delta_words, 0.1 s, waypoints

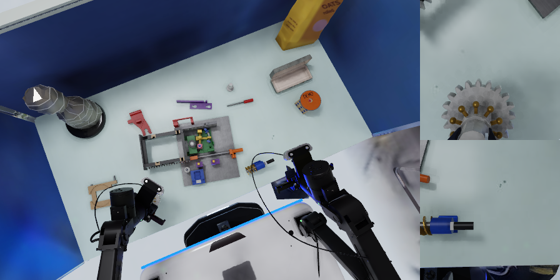R 253 773 35, -17 88 44, 93 0 36, 22. L -208 860 -78, 13 97 22, 86 1 -51, 18. Camera 968, 0 99 15, 100 0 0

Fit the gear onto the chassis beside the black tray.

R right 0 tipaway 0 open 1 L right 19 up 5 away 16 ccw 4 close 18
